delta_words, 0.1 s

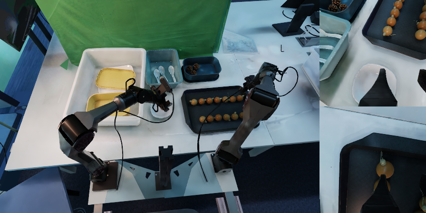R 502 805 552, 3 100 6, 27 5 -96, 52. L 36 713 458, 57 74 35, 47 6 -88, 49. Camera 893, 0 86 51, 100 1 0

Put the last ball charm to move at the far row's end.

done
